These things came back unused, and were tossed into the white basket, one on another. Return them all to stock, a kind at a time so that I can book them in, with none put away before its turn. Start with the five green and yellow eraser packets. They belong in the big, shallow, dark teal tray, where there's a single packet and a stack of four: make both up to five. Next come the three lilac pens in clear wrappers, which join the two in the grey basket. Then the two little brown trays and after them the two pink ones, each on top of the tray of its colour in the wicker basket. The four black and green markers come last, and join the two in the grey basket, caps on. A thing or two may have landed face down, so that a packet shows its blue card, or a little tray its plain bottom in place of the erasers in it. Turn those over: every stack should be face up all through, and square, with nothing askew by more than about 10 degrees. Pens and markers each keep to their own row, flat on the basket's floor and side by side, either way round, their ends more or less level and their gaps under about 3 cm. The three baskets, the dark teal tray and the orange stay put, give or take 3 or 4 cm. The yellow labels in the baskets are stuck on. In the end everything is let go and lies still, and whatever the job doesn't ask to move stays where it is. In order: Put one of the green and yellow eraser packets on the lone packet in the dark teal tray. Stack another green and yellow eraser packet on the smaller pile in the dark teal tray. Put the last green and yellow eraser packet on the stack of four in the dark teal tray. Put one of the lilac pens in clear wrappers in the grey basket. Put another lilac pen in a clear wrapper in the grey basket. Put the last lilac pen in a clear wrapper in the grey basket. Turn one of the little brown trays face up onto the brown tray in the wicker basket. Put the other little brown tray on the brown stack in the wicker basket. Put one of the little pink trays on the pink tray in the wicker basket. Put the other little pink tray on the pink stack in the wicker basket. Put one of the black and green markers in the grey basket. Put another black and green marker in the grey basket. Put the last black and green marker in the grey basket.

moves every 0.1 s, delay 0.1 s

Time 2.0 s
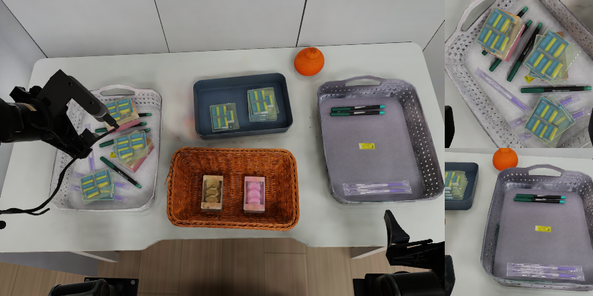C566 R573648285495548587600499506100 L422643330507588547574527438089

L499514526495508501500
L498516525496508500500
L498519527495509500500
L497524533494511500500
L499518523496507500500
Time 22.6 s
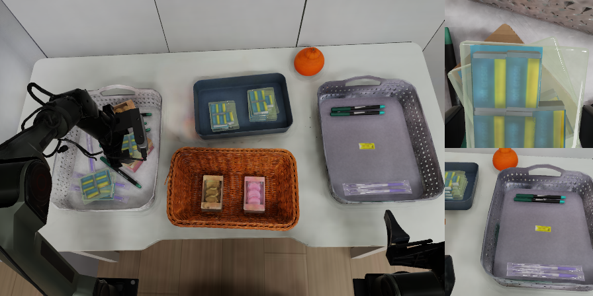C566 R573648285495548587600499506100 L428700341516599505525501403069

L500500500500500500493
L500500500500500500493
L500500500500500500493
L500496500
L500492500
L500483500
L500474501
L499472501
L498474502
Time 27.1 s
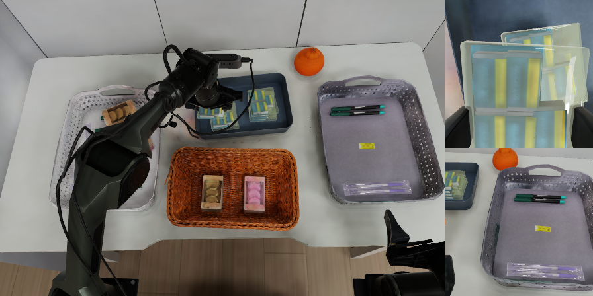C566 R573648285495548587600499506100 L482694366502598519600499494064

L513518504500491500490
L509519503499494501490
L508520502499495501490
L506515500499497501490
L505513499
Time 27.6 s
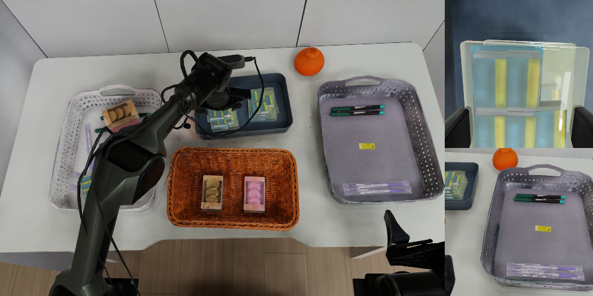C566 R573648285495548587600499506100 L487701368499598519599499511064

L504512500
L504513500499501501490
L504514501
L504513501
L503511499
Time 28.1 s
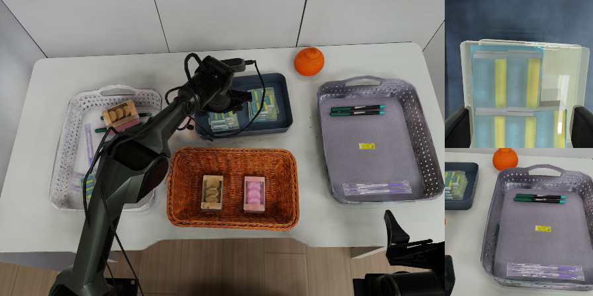C566 R573648285495548587600499506100 L487705368498598517599500512064

L503510500
L503509500
L503508500
L503508500
L503508500
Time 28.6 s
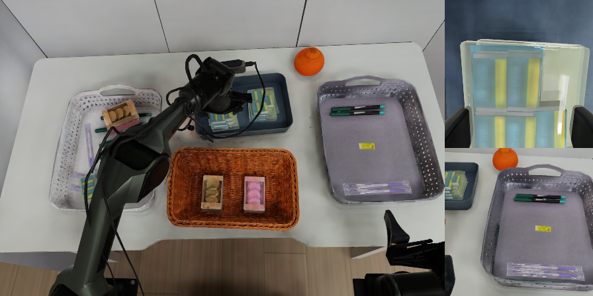C566 R573648285495548587600499506100 L487706368498599517599500512064

L503507500
L503507500
L503505500
L502504499
L501502499
hold
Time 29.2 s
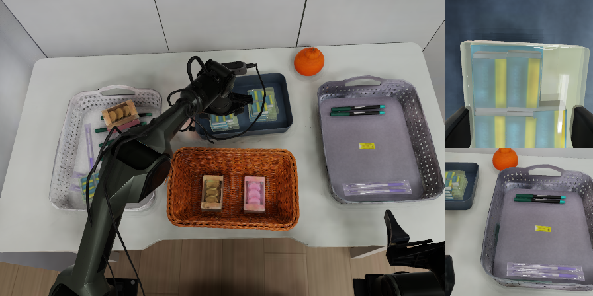C566 R573648285495548587600499506100 L487708368498598517599500512064

hold
hold
L500500500500500500515
L500500500500500500515
L500500500500500500510
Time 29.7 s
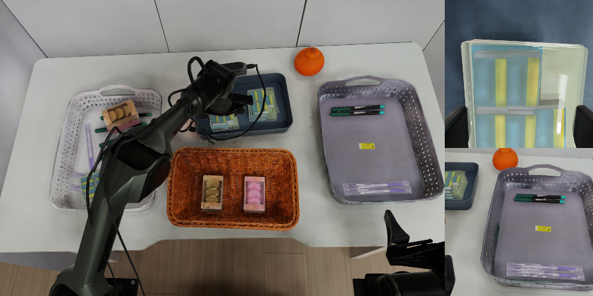C566 R573648285495548587600499506100 L488708368498598517599500511067

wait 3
L500497500
L500494500
L500487499501500499500
L499479499
L490473494
L480471490499501500500
L470475485496502501500
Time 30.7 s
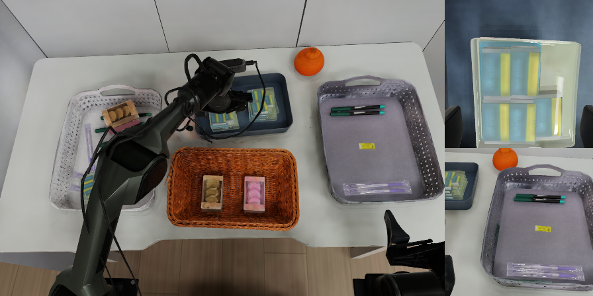C566 R573648285495548587600499506100 L487703367498598519599500511077

L463479483495502502500
L461483482494501502500
L460485480493500502517
L460486479493500501517
L461486477493500501508
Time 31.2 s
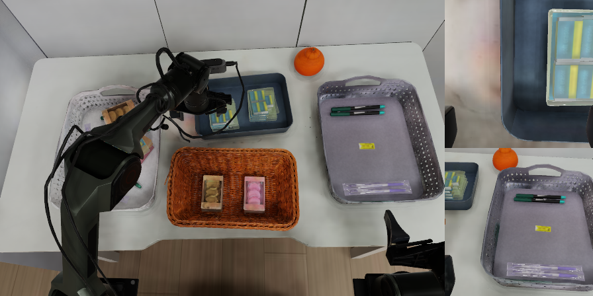C566 R573648285495548587600499506100 L472695361496599513600503509089

L460488477493500500500
L459491477493499500500
L459493477493499500500
L459495477493498500500
L460496477493498499500
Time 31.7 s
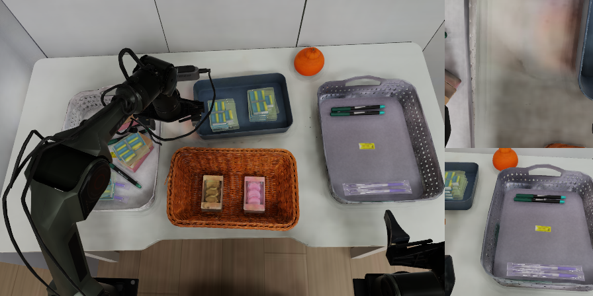C566 R573648285495548587600499506100 L456692353494600505599505509094

L460497477493497499500
L460498476493497499500
L460498476493496498500
L460499476493495498500
L461500476493495498500
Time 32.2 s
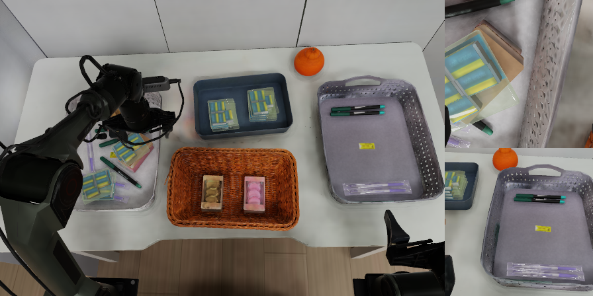C566 R573648285495548587600499506100 L441691345494600498599506512094

L461501476493494498500
L461502475493494497500
L462503475493493497500
L462505475493492496500
L464505476493492496500
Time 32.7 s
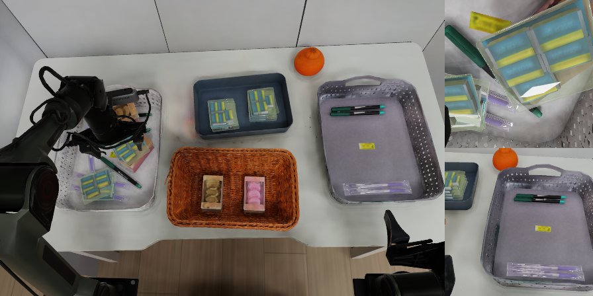C566 R573648285495548587600499506100 L423693335497599489598505521094

L476503482495494497500
L480502484496495497500
L482502485496495496500
L482502485496495496500
L483502486496495497500
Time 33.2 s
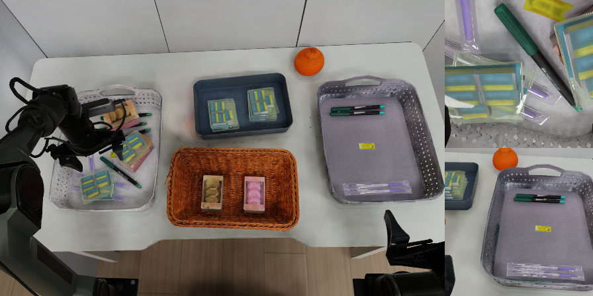C566 R573648285495548587600499506100 L412695329501599484596504529094

L487502487496495497500
L491501489497496497500
L493501490497497497500
L494501490497497497500
L494501490497497497500
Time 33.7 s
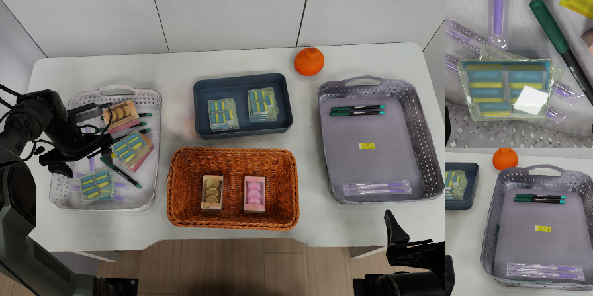C566 R573648285495548587600499506100 L407696327504598482594503533094

L495502490497497497500
L496502490497497497500
L498501492497498497500
L500501493498499497500
L502501494498499498500
